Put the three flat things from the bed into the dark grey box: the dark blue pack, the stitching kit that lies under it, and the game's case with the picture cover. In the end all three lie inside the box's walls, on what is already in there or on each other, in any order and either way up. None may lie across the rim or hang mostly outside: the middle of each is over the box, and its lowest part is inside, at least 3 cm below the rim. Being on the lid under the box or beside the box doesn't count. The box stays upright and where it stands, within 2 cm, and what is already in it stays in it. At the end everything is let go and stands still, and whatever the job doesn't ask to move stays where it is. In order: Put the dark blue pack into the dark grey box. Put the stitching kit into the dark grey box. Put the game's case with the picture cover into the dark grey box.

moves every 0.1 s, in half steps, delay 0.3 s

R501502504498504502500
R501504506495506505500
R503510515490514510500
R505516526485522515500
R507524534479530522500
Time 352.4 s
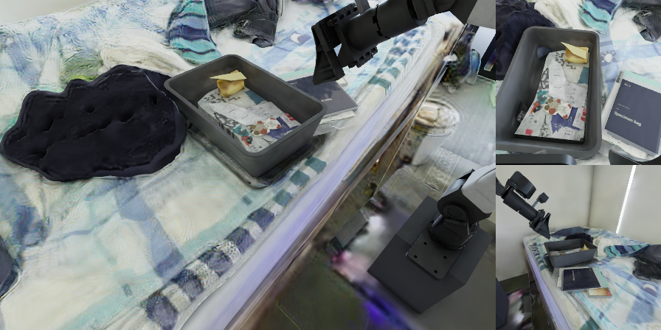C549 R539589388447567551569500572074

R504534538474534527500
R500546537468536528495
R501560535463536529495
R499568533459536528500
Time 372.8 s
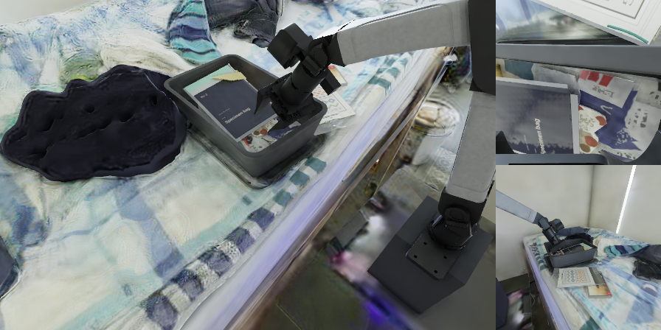C549 R509626393472589535558545432053

R508368512523502519500
R524360532530504525492
R541368547534508525492
R563408562530508521500
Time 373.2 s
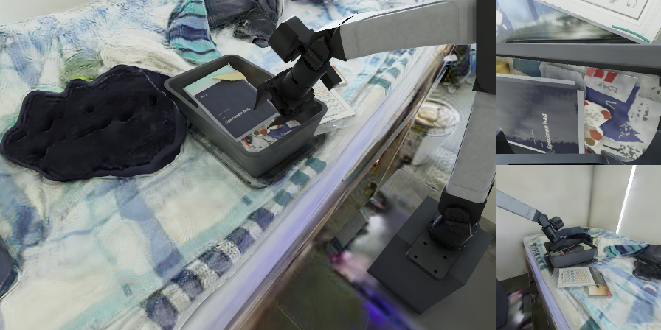C549 R509621394470588537557547433053

R568448565527504516500
R568480557522500511500
R565496550519496508500
R561494550519494508500
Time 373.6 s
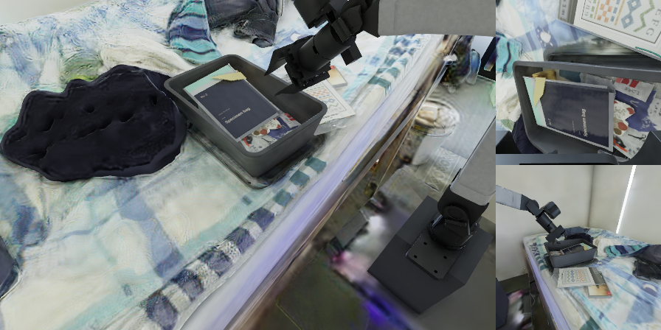C549 R515603402462578549546562436046

R561484552522494511500
R543478538522492511500
R542486535522492511500
R542498535523492509500
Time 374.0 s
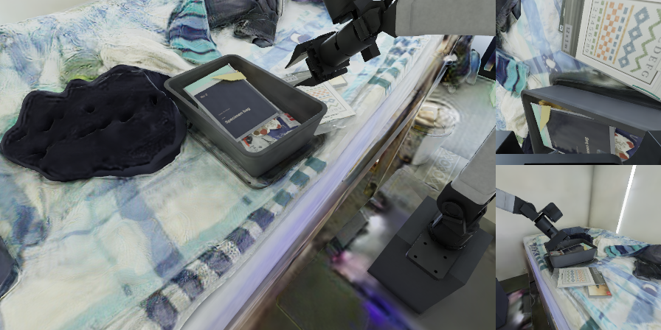C549 R527605412463576553542565436045

R551510541523492509500
R554524544521494508500
R546536542521494506500
R535548538519492506500
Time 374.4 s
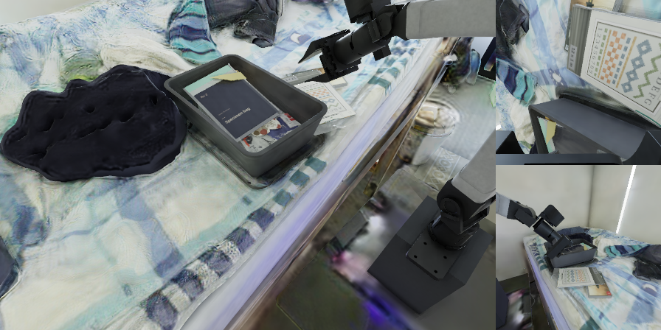C549 R535607419461572557538569439045

R521546527516492503500
R520548523514492503500
R516538520514494503500
R516536520514494501500
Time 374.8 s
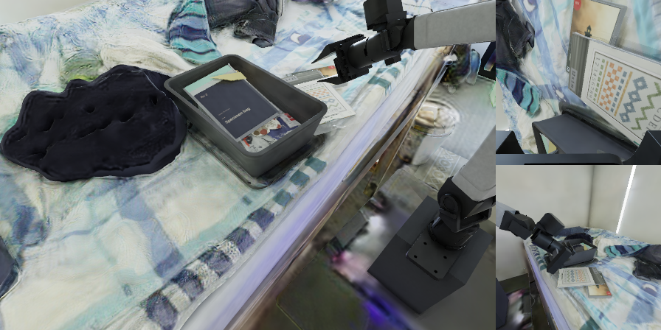C549 R544613425459568561535574442045

R515536515512494500500
R514532511510494500500
R513528507510496500500
R508520502509496498500
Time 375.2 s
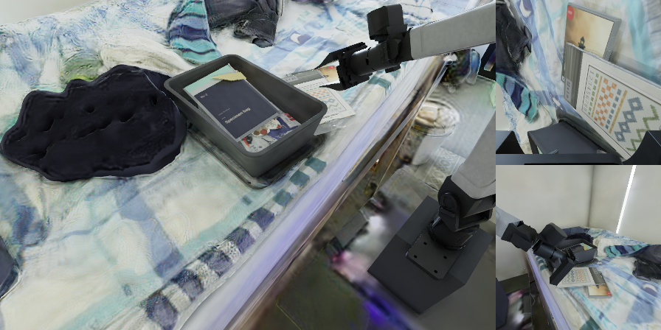C549 R547619429457565563533576444045

R508520502509496498500
R508522502509496498500
R512528502507496497500
R514534501505496497500
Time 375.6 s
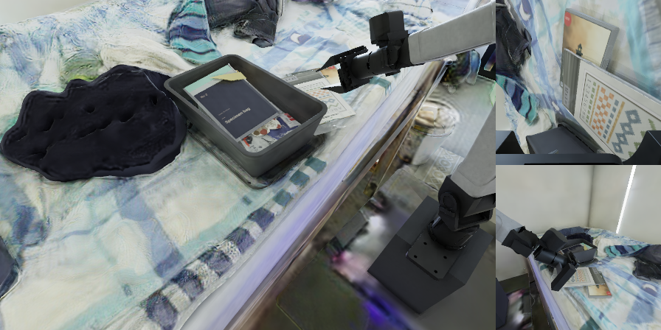C549 R548621431457564564533577445045

R513530499505496497500
R509522496505496497500
R506516493505496497500
R504514493505496497500
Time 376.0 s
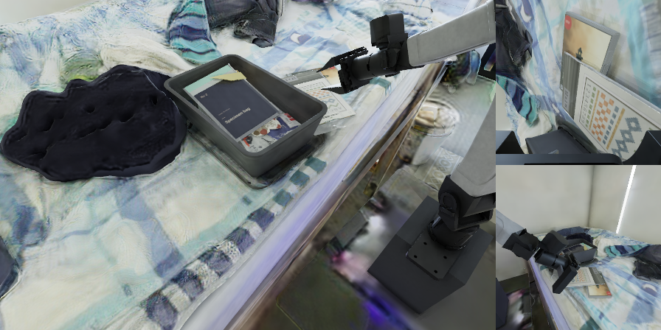C549 R549623432456563565533578446045

R504514493505498497500
R506516493505498497500
R506514493
R502506498
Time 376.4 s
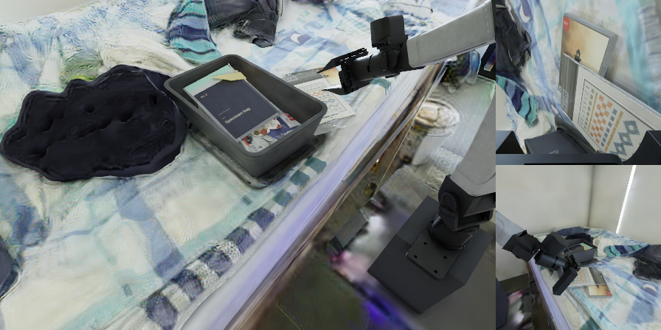C549 R550623432456562565533578447045

hold
R502498502
hold
hold
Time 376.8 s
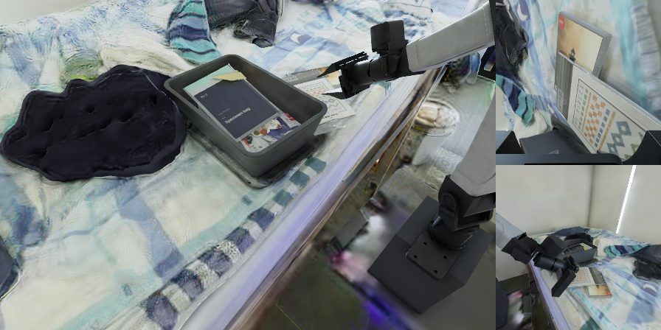C549 R550625431456562565534578448045

hold
hold
hold
hold
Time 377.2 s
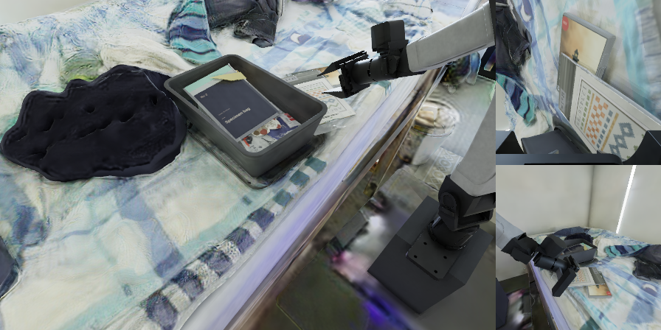C549 R550625432456561566534579449045

R500510500
R500518500
R498540502
R497558504
R497564505
R496556507
R511536508
R529538500
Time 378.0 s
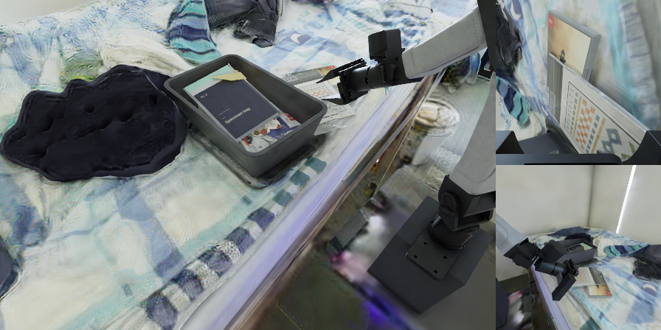C549 R550631431456562564534578448044

R558540494493502496500
R583544495491502494500
R600546492489502492500
R596542489489498494500
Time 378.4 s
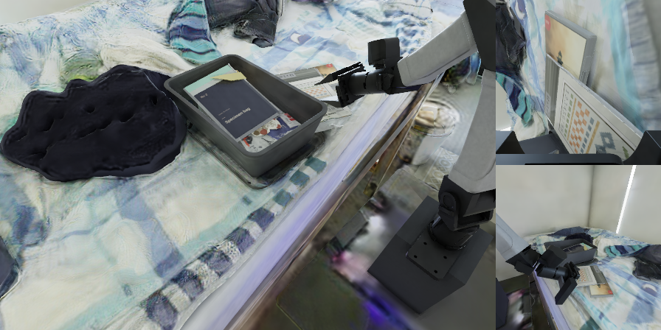C549 R550633433453557567532582453044

R581538482489498492500
R572538478487498493500
R546514475489498496500
R530492474492498498500
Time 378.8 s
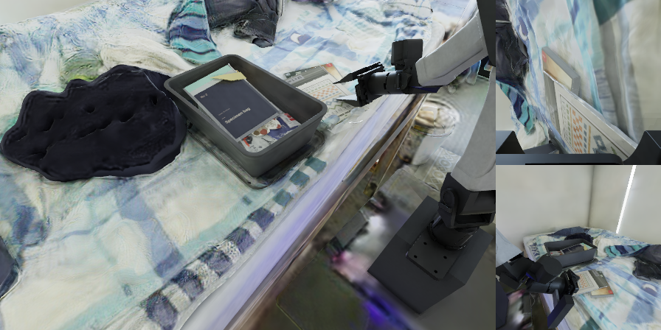C549 R565633436454555569530583454044

R521470457496500501500
R520448445501502504500
R521448427505502505500
R521452421509500506500
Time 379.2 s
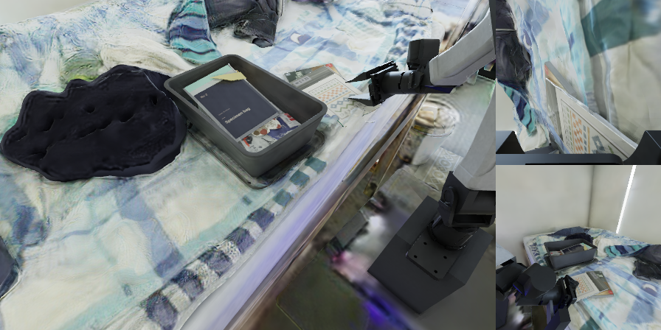C549 R572633435454554570530584455044

R520466416509500508500
R521478417511500506500
R521480421513498507500
R519476430517498506500
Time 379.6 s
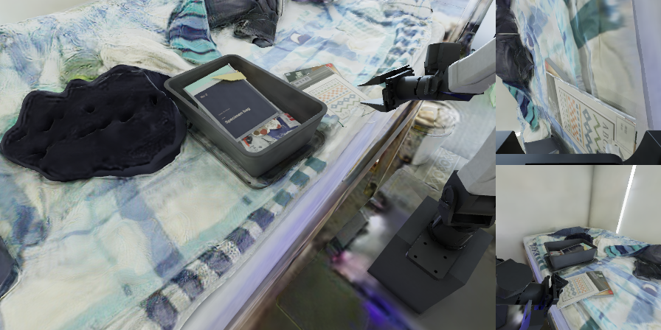C549 R577628424455553572527585454044

R515490448523496507500
R510502463527496506500
R504504478525494505500
R499506494523494505500
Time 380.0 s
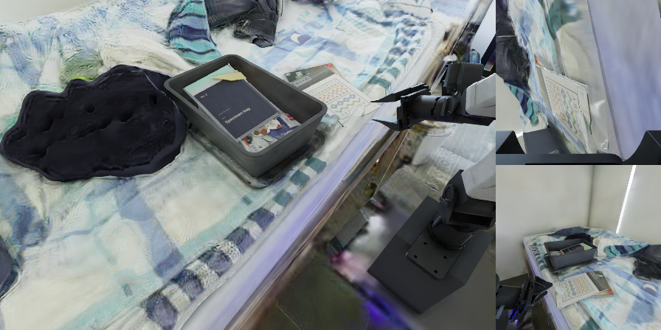C549 R582630409456552574522586453044

R499500506526494503500
R500500510524494503500
R500496510522496503500
R500490512522496503500
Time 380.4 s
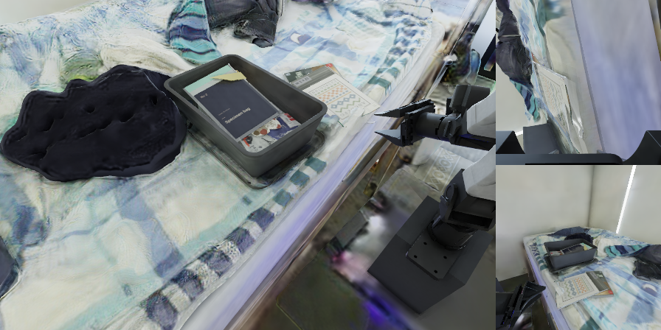C549 R584635404454546576519589458044

R500486512520498502500
R500490510518498504500
R500492510515498505500
R500496508513498505500
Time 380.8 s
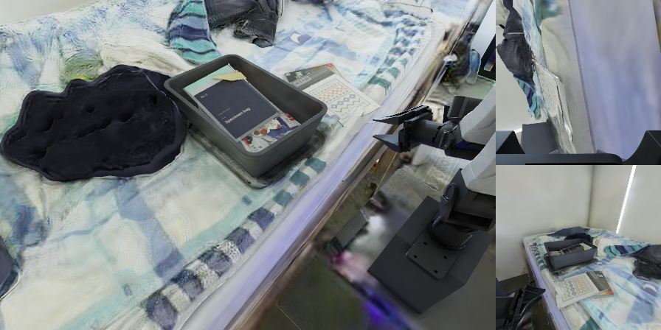C549 R584639403453541578519591463044

R498490508511498504500
R498484508511498504500
R498480510509498504500
R498484508505500503500
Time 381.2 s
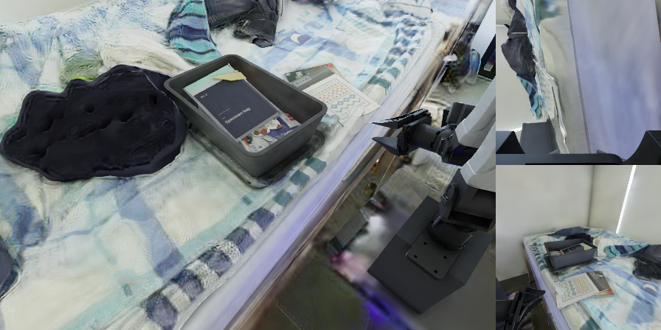C549 R584641403453538579518592467044

R499488506
R499490506
R497490505
R497492504
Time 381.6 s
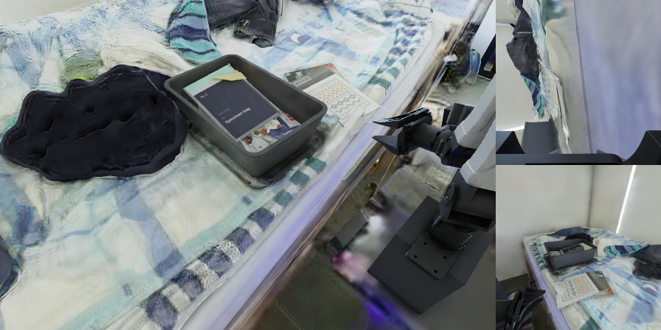C549 R584640404452535580518594470044

R497494504
R499494504
R500496502
R500496502
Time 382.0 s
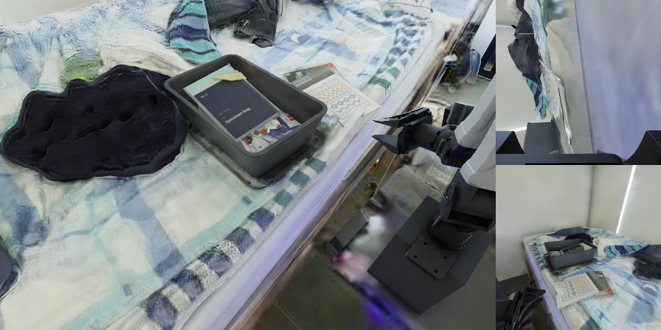C549 R584640404452535581517594470044

R500496502
R502496502
R502496502
hold
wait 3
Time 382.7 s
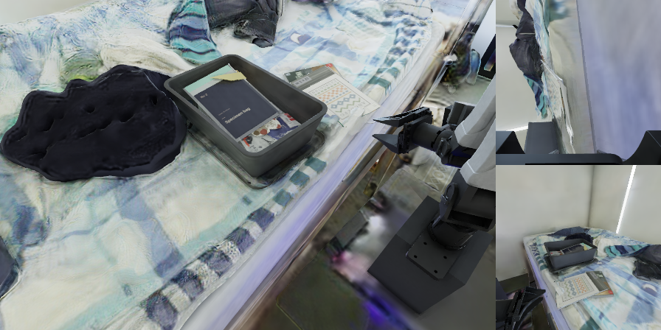C549 R584639404452534581517594470044

hold
R499502514500492500500
R499502526500484500500
R488504547500478500500
R477512552496476501500
R459524551491482502500
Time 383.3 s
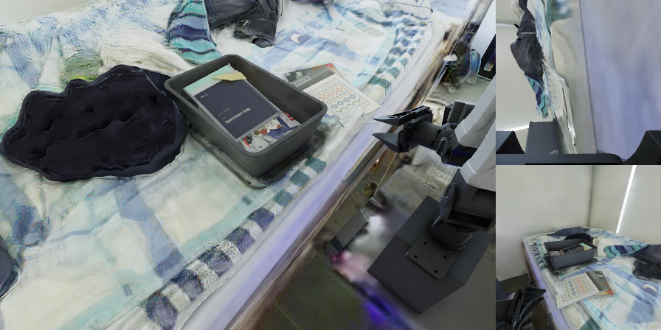C549 R584638406451533581517594472044

R444534543487488503500
R448538536485496503496
R461534541485504503500
R485530534487510501489
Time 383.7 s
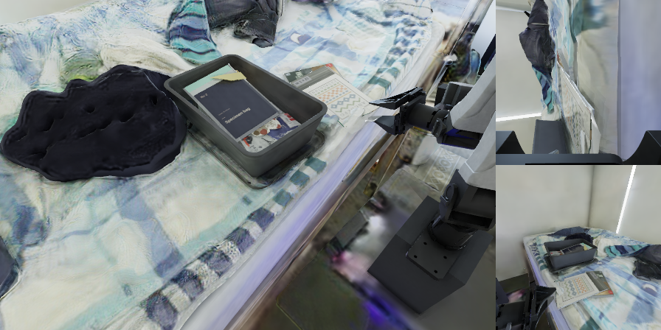C549 R581635417443528577520596480044

R499528524489510502500
R506528511487510501464
R507528508490510500474
R505526507490508500482
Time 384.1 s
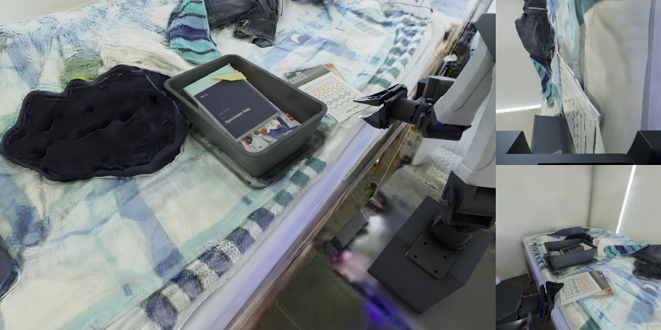C549 R574635421439528574520596480032

R505524505490508500500
R505512505490508500500
R504498503492506500500
R504464503492506500496
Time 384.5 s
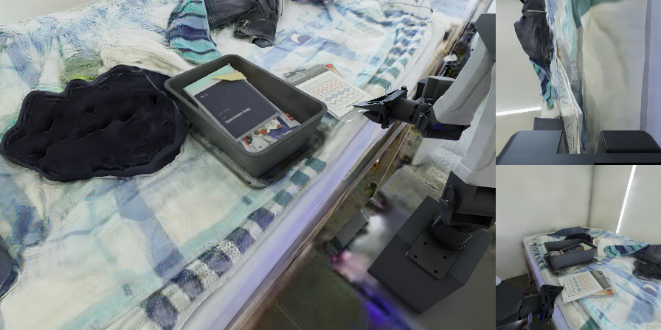C549 R574636422439529574520596479005

R503432505494504501496
R499398506496504499496
R492382509
R476380507
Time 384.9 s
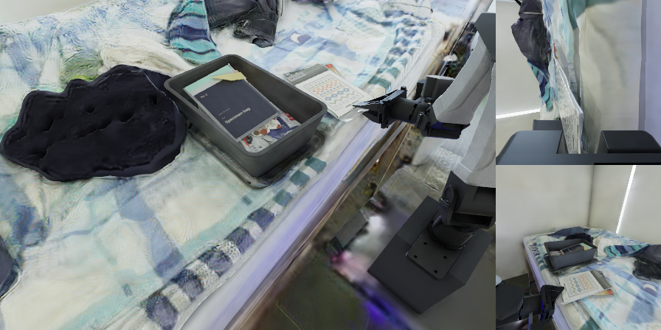C549 R574635423440531574519595476005

R465384503492500500500
R457388501489500502500
R457386501489500502500
R469408500492500500499
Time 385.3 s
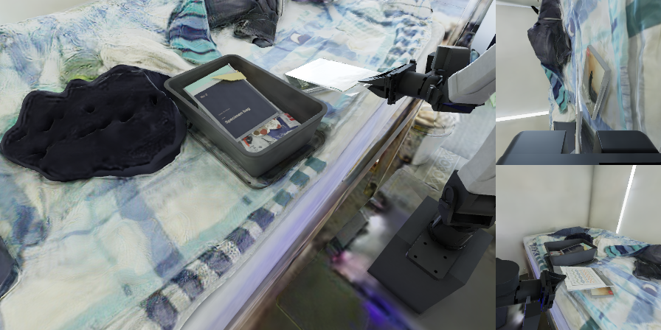C549 R572616426442529576520596478002

R480428498494502501499
R491464492494502501499
R496482489
R498482489
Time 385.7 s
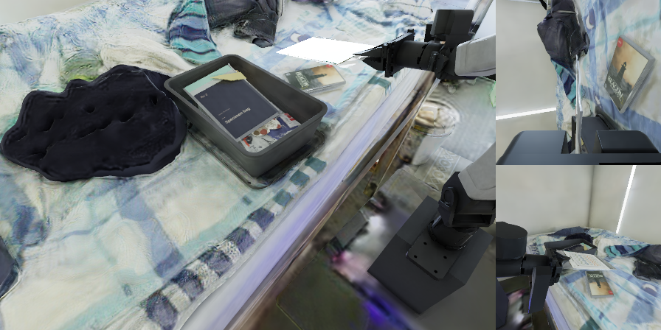C549 R565599428441530575519595477002

R498474491
R497470493508498500499
R497468493508498500499
R497468495510498500499
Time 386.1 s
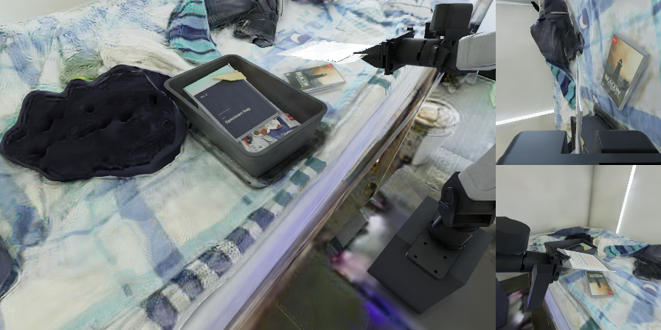C549 R565600427442535574519594470002

R496474497508498500499
R496484499506498499499
R498494500
hold
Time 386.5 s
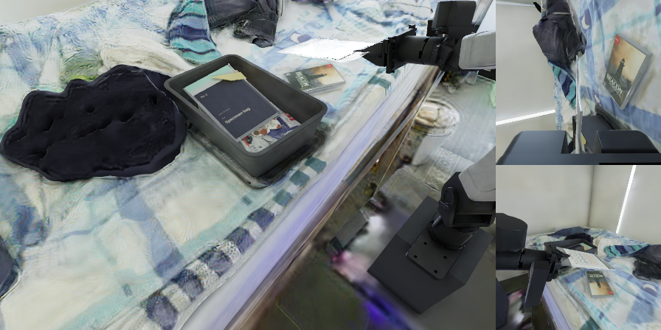C549 R565597427442534574519594472002

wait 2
R485498493500498500505
R472496486
R448492473
R434492464498500500500
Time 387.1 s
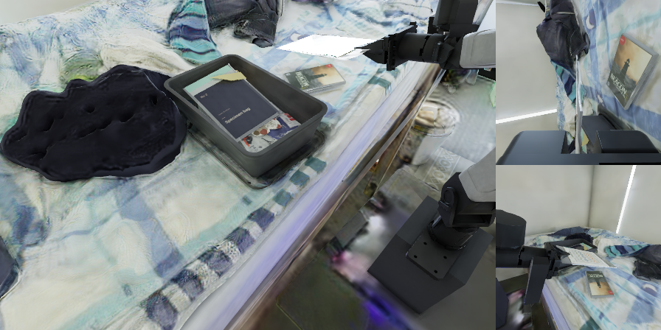C549 R565596427442533575519594473002

R434500462494502499500
R437514460488506498500
R442528463484510497500
R440534463480510496500
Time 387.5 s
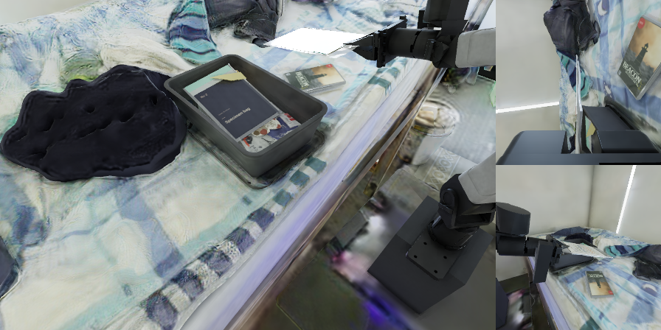C549 R554590422438529573521596479002

R465538474482510496500
R466536477482512496500
R458532475485512495500
R445526468485512495500
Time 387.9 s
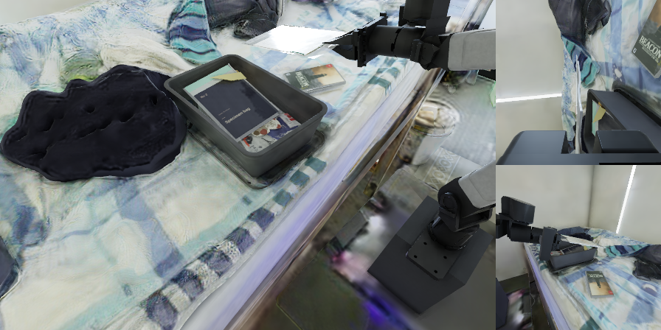C549 R541587415436529571522596480002

R459524473487508495500
R463518480489510496500
R460510486491512496500
R448504483491512496500
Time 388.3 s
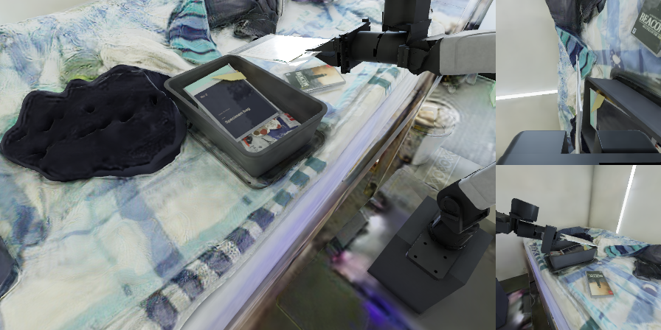C549 R531589409436533569524594477002

R432502474491508496500
R433510478489510494500
R440524485488512491500
R440544485482512486500
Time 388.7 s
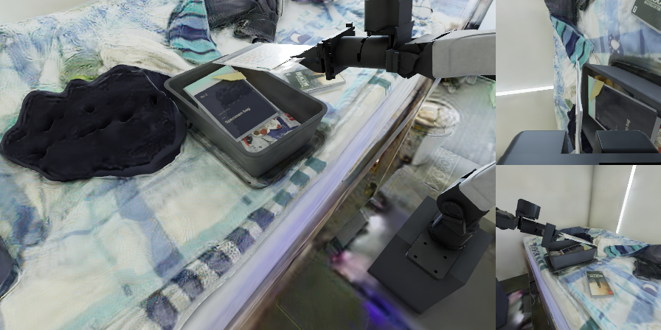C549 R522588403436535568525593475002

R438556483481512484500
R457554493483512484500
R478572499481512482500
R496590507478512479500
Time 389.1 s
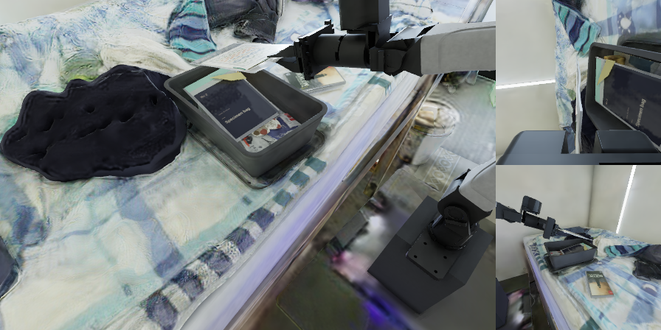C549 R509585396435537567526593474002

R508610512475512474500
R510620510471510472500
R515618507469508471500
R515612505467508471500
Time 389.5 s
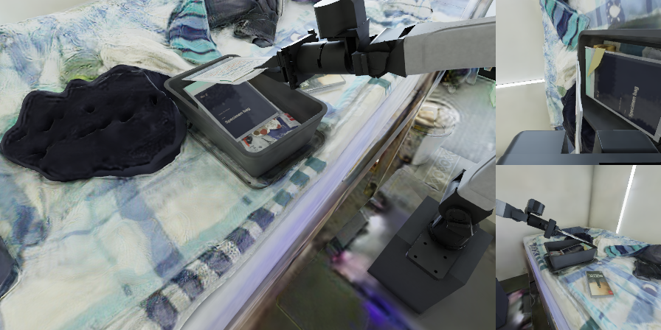C549 R504591393438545565531589468002

R518616500464506466500
R524632495459504461500
R531640490456504458508
R535640487456504458500
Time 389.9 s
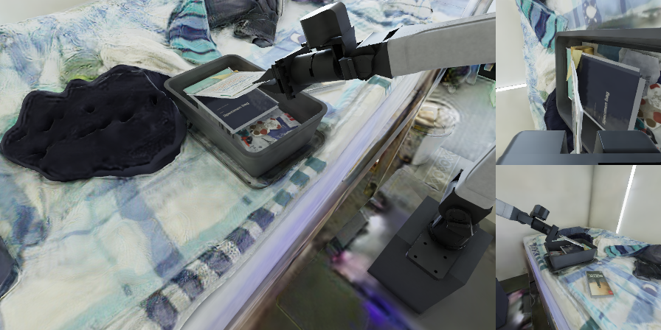C549 R503600394443555561537584460003

R536630483459504461500
R537620479460502465516
R537612479464502468515
R535602481467502471511
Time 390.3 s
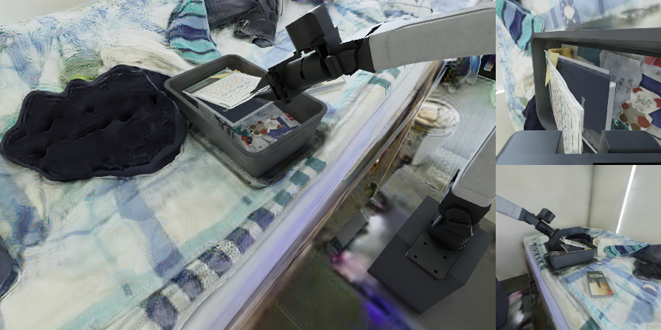C549 R503608396450566556545575451006

R525576487474502478500
R518554492477502483526
R516546493479504485526
R519550490475504483520
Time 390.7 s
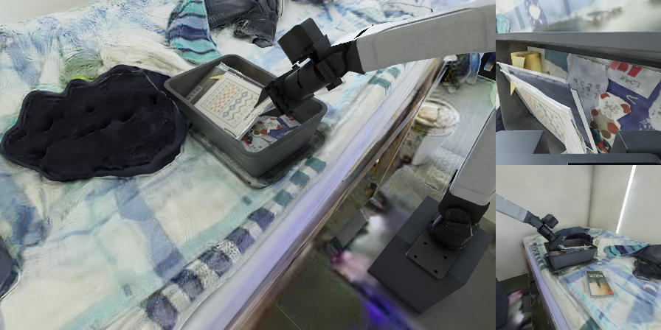C549 R506618393459578548553563443020

R524558485472504478500
R526560483472502478506
R526558483474502478500
R526554485477504483500
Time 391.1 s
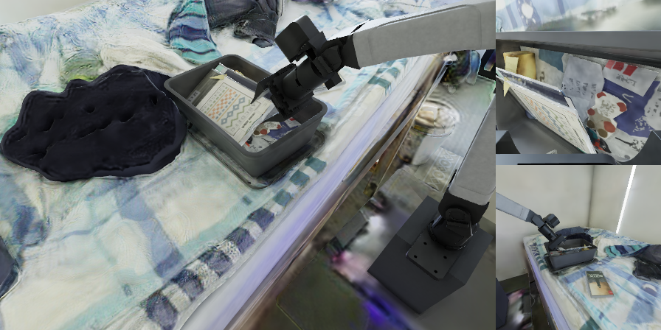C549 R506618393461581544555559441050

R521550488481504486500
R518548492484504488500
R516546493486504489500
R515544495486504491500
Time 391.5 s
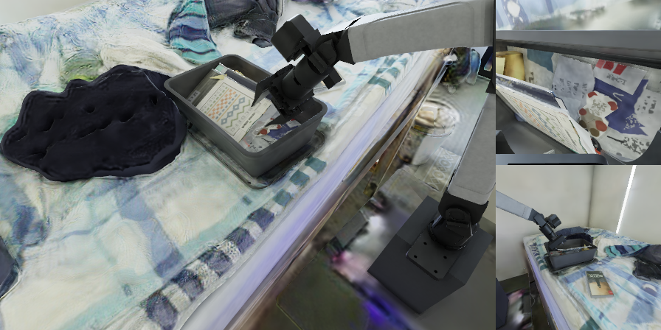C549 R507620392466585540558553438054

R513538495488502491500
R511524498493502494500
R505508497
hold
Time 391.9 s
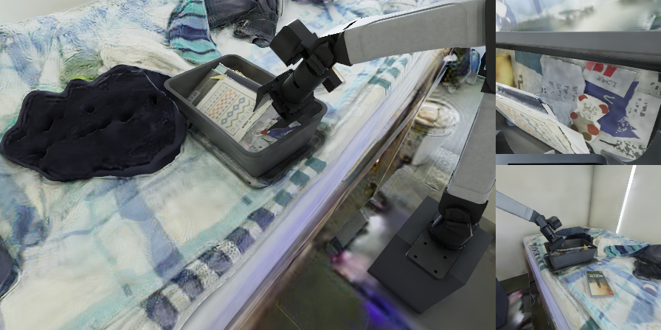C549 R509624391469588536559548435054

hold
hold
R498492500
R498482500502498502500
